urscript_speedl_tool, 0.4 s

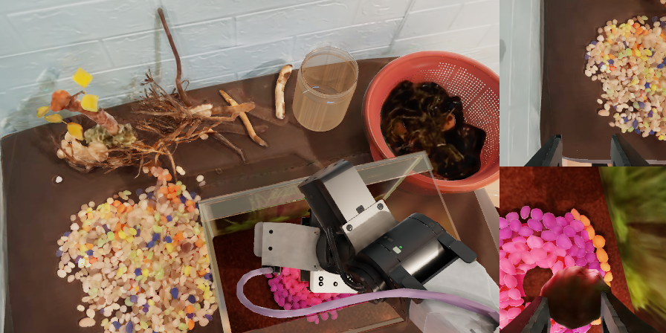R 83 630 136, -25 94 23, 4 -23 97, 27. L -298 459 62, -11 89 43, 97 0 23, 26. Camera 754, 0 92 38, 100 0 0

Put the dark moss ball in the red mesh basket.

speedl(in_tool([0.021, 0.030, -0.105, 0.01, 0.05, 0.25]), a=5) # right
rq_move(183) # right
speedl(in_tool([0.000, 0.000, 0.000, 0.00, 0.00, 0.00]), a=5) # left
rq_move(181) # left
